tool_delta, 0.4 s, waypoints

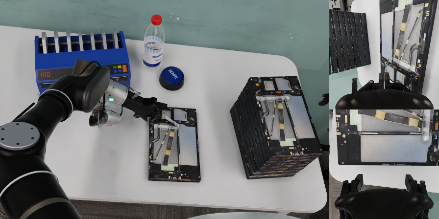R 538 711 462, -22 98 5, -13 -8 99, 70. L 97 838 505, 82 58 0, -58 82 0, 1. Camera 932, 11 84 53, 99 -13 0

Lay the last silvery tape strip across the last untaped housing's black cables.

R520500504501500502500 L500516508485501500499
